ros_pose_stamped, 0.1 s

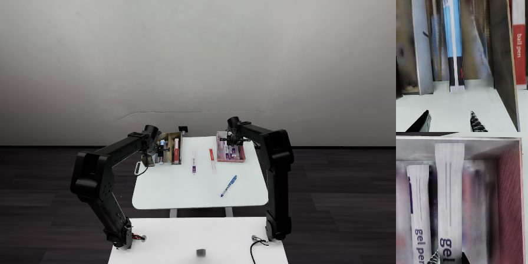R 470 -224 63, 31 -5 -95, -11 -99 1, 17. L 387 223 120, 32 0 -95, -4 -100 -1, 33. Camera -87 -9 863, 64 0 -77, -4 -100 -3
right_pose: {position: {x: 0.4703, y: -0.2236, z: 0.0631}, orientation: {x: 0.986, y: -0.054, z: 0.159, w: 0.014}}
right_gripper: {position: 0.0170}
left_pose: {position: {x: 0.3867, y: 0.2230, z: 0.1204}, orientation: {x: -0.986, y: 0.021, z: -0.164, w: 0.002}}
left_gripper: {position: 0.0326}

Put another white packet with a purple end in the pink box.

right_pose: {position: {x: 0.4729, y: -0.2216, z: 0.0316}, orientation: {x: 0.986, y: -0.048, z: 0.161, w: 0.009}}
right_gripper: {position: 0.0011}
left_pose: {position: {x: 0.3868, y: 0.2230, z: 0.1205}, orientation: {x: -0.986, y: 0.020, z: -0.164, w: 0.002}}
left_gripper: {position: 0.0341}
